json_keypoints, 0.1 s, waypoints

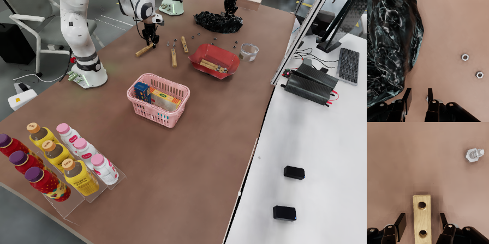R 104 -56 18, 0 0 -100, 98 -17 0, 56. L 510 385 161, 0 0 -100, 80 -60 0, 29. Camera 847 -1137 852, -22 55 -80, 89 45 6
{"right": {"points": [104.7, -55.3, 137.8, 66.9, -49.3, 17.8, 142.0, -62.5, 17.7]}, "left": {"points": [509.6, 384.1, 281.0, 529.9, 369.7, 161.0, 490.3, 399.3, 161.0]}}

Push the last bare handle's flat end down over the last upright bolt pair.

{"right": {"points": [104.9, -55.9, 137.8, 86.5, -52.7, 17.8, 122.4, -59.1, 17.7]}, "left": {"points": [509.6, 384.4, 281.1, 529.9, 369.4, 161.1, 489.7, 399.3, 161.1]}}
